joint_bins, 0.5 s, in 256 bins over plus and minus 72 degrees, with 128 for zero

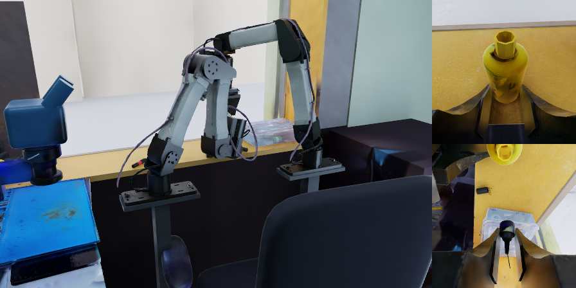R joints 34 103 92 -77 -1 -70, 291 -94 145, 2 4 -100, 97 24 3, 20. L joints -70 122 29 76 -68 -14, 260 -12 21, 99 -2 -11, -3 -100 -3, 41. Camera -935 463 474, 88 -36 -32, -38 -93 -1

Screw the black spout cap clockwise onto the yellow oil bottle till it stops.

142 138 140 124 129 140 0 128 128 128 128 128 129 0
